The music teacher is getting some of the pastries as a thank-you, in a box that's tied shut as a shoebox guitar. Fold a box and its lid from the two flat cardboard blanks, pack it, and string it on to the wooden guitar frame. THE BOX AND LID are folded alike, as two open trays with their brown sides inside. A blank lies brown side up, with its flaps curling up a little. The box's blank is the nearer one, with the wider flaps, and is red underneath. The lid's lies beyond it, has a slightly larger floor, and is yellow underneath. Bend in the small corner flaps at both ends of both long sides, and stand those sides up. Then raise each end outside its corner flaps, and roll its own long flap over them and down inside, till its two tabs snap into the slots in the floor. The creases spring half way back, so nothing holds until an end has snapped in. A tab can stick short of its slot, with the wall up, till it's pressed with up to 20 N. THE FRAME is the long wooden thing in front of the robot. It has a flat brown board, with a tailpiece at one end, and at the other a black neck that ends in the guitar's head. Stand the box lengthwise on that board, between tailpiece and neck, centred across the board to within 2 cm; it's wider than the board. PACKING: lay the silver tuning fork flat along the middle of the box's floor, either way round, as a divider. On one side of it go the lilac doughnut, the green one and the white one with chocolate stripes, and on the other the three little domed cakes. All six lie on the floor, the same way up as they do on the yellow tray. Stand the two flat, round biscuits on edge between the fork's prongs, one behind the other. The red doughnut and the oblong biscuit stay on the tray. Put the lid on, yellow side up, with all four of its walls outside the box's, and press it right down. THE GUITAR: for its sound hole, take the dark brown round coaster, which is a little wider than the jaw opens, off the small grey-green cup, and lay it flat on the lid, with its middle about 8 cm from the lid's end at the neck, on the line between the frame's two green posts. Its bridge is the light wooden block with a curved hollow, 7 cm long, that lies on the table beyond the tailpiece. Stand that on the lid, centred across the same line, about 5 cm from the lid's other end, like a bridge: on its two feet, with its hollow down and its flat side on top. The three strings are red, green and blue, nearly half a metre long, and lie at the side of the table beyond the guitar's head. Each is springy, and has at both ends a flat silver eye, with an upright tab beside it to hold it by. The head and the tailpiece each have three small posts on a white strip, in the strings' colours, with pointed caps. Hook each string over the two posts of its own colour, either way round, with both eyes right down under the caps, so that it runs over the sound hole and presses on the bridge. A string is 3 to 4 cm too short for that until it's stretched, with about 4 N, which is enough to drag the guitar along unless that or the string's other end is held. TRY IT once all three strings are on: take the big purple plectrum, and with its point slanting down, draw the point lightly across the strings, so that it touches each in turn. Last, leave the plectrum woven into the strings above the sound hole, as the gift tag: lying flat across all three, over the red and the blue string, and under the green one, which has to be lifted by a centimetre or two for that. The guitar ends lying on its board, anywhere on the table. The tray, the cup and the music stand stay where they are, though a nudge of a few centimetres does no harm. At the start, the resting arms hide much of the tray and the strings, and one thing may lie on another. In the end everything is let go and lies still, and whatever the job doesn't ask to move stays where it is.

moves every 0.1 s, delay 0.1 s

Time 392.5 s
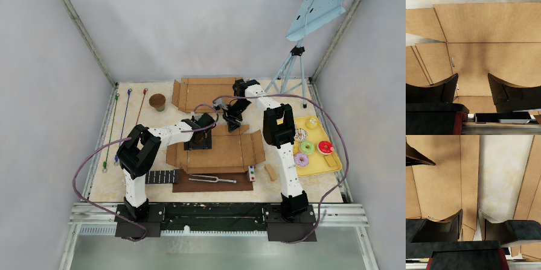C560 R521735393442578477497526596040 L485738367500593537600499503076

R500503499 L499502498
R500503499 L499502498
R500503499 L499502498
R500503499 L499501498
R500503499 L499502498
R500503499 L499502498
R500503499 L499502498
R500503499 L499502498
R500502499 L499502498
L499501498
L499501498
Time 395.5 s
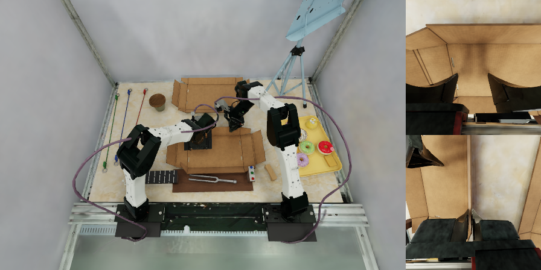C560 R523733388441577477500529596005 L485738367500593538600499503076

R498495501504497499500 L498504497
R498495501504497499500 L498504497
R498495501504497499500 L498504497
R498495501504497499498 L498504497
R498495501504497499498 L498504497
R498495501503497499498 L498504497
R498495501503498499498 L498504497
R498495501503498499498 L498504497
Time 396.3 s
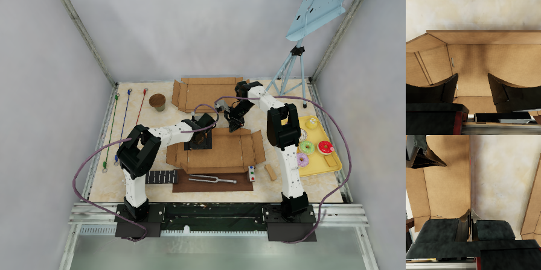C560 R523733387441577476500530595003 L485738367500592538600499503076

R498495501503498499498 L498504497
R498495501503498499498 L498504497
R498495501503498499498 L498504497
R498495501503498499498 L498504497
R498495501503498499498 L498504497
R498495501503498499498 L498504497
R498495501 L498504497
R498496501 L498504497
R498496501 L498504497
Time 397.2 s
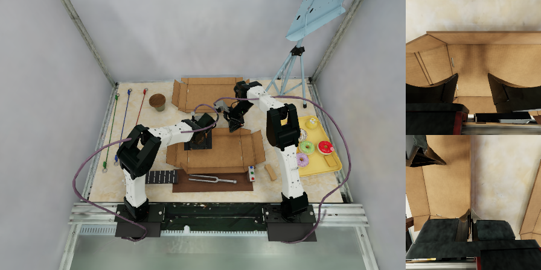C560 R523732387443579476499528596003 L485738367500592538600499503076

R498496501 L498504497
R498496501 L498504497
R498496500504500502498 L498491497
R498496499506500502498 L499479496499501500500
R498497498509500502498 L496465496499501500493
R499497498509501502498 L492452496499502500493
R501499498509501502498 L485442500500502499477
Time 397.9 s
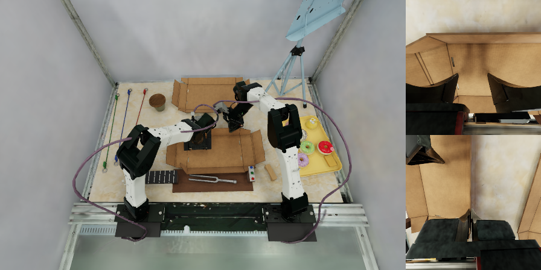C560 R522732387443580480497522598003 L484737366498593536600501504073

R502502499508502501498 L482435507502501497482
R503506500505503501498 L486445508503502497488
R503507499505503501498 L480457519502505498482
R503507499505503501498 L477469526501509498482
R503507498504503500498 L481475524500509498487
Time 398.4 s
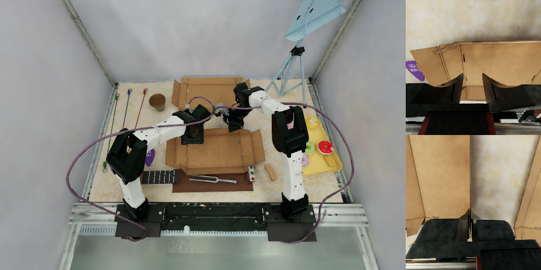C560 R522730386442581488496512599003 L478724368498593537600501503042

R503504499504503501498 L482478531501510497481
R503505498504503501498 L485481534501512497482
R503506497503503501498 L488483533501512497488
R503506497504503501498 L483489537501512498482
R503506497505503501498 L483492538501514498483
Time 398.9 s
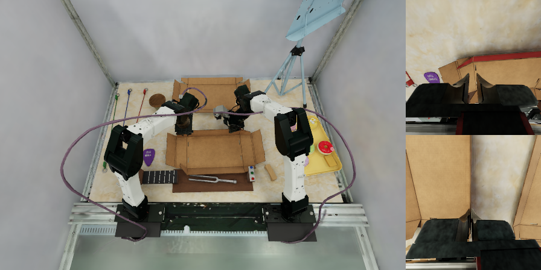C560 R522730385442581495496504600003 L469722378500593536600501496014

R503506497504503501498 L489491532502512498491
R503505498502503501498 L495499525503510497500
R502505498 L501506517503507497500
R502507499498503501498 L505514514503506496500
R503507499498503501498 L503523510502504496500
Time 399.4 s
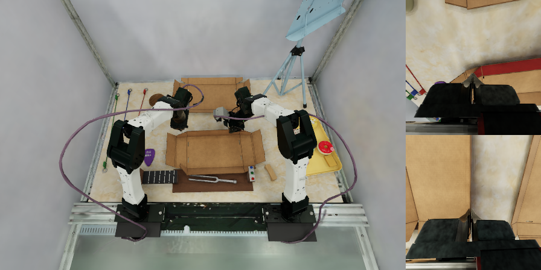C560 R522730385442581499496498600003 L465725386502593536599502487000

R503507498498503501498 L501518499502503497500
R503506499498503501498 L501506493502502496500
R503506498498503501498 L502495495503502496500
R503506498498502501498 L506486495504502495500
R502506498498502501498 L509480496505502495500
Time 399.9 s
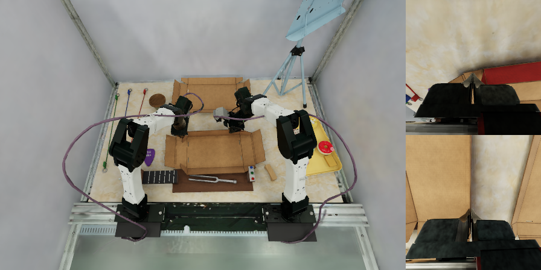C560 R522730385442582500496498600003 L463735382501595532599503486000

R502506498498503501498 L510478495506502495500
R502506498498503501498 L510478498506501495500
R503506498498503501498 L512479499505501495500
R503506498498502501498 L513479501505500494500
R503506498497502501498 L513480500505500495500
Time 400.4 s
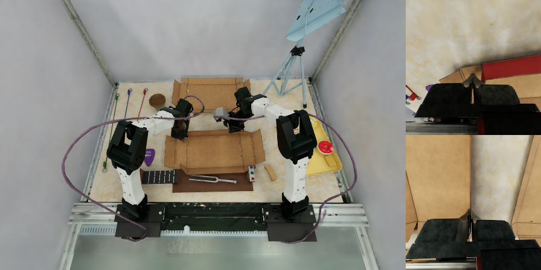C560 R522730385442582500496498600003 L464735379502595532599503485000

R503506498497503501498 L513480498505500495500
R503506498497503501498 L513479499505500495500
R503506498497503501498 L511479501505500495500
R503506498497503501498 L508479504505500495500
R503506498497503501498 L506480505505500496500
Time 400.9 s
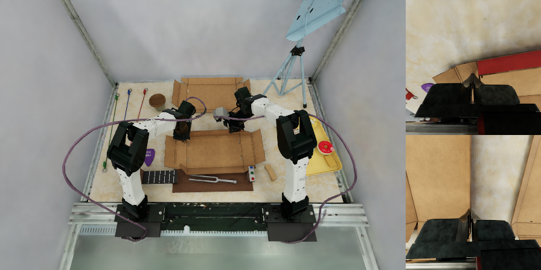C560 R522730385442582500496498600003 L467735377503595532599502485000

R503506498498502501498 L506480505505500496500
R502505498498502501498 L506480506505500496500
R502504498 L506480506505500495500
R502503499 L506480506505500495500
R502503499 L506480506505500495500
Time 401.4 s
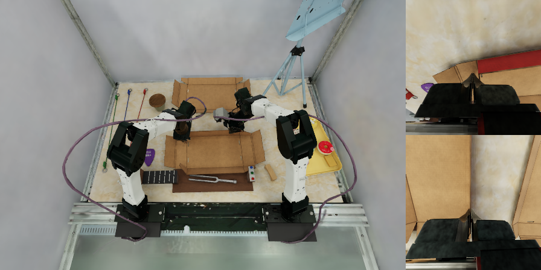C560 R522731385442582500497498600003 L467735376503595532599502485000

R502502499 L506480506505500495500
R502502499 L506480506505500495500
R502502499 L506480506505500495500
R502502499 L506481506505500496500
R502502499 L505488504503501497500
R502502499 L503495502
R502502499 L503500501
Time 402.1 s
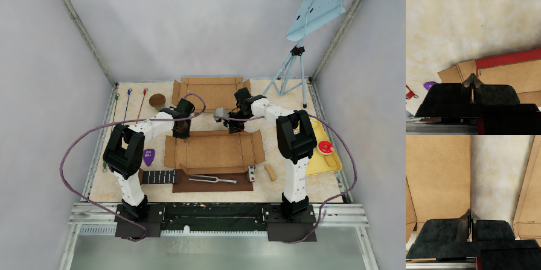C560 R522731385442582500497498600003 L467730378505593537599500486000

R502502498 L502500501
R501502498 L502500501
R500501498 L503500501
R499500498 L502500501
R499500498 L502500501
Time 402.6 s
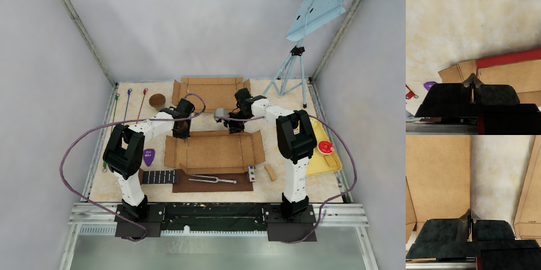C560 R522732384442582500498498600003 L467730378505593537599500486000

L502500501
L503500501
L502500501
L502500501
L502500501
L503500501
L502500501
L499488505
L496477508
L492465511
L491458512
L474465508
L460475502
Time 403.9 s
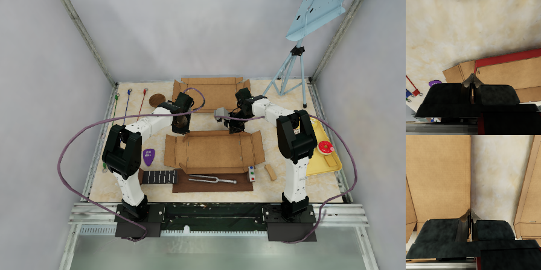C560 R522732384441581500498499600003 L468722381507592538599498485000

L449485497498501502500
L459492496497502503500
L461497493496503503500
L461498492496504502500
L454498492496504502500
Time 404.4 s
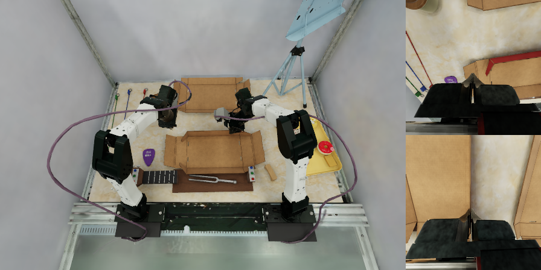C560 R522732384441581500498499600003 L453715383506591540599499487000

L460497492497503502500
L462495493497504502500
L463496493497505501500
L456496492496504501500
L462497493496503501500
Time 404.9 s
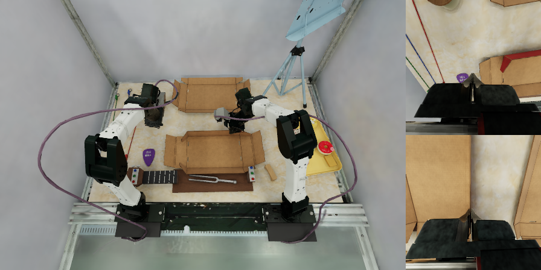C560 R522732384441581500498499600003 L438712383506592540599499488000

L464497495499505500500
L465496499501507499500
L470496500502506498500
L480498502508508496514
L496500504514512493506
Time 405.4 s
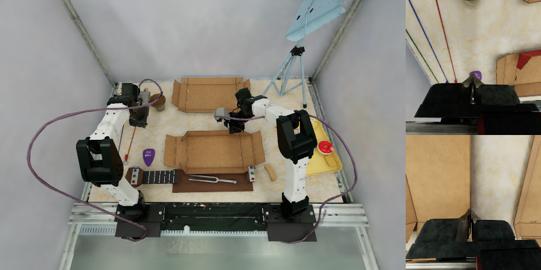C560 R522732384441581500498499600003 L423711382506591540599499488001

R501486504506500500498 L505502507518514492505
R501471508511500500498 L505499513521513491500
R501464509514500500498 L505496519520511492500
R501451513518501500498 L506497520520511492505
R500446515521500500498 L508497520521511492500
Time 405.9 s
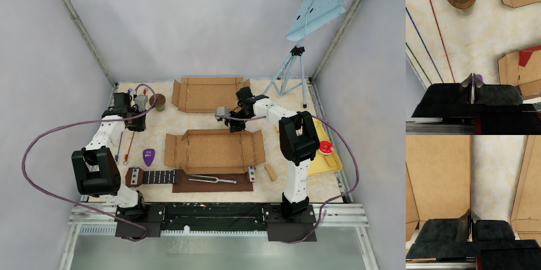C560 R523727385441581504499495600003 L424713382519582554597493477003

R499451516520500499498 L508498518520511493500
R498452516521500499498 L508496518521511493500
R497451517522500499498 L508494520522511492500
R496452517522500499498 L507493519521510493500
R496446519522499500498 L507493518521510493500
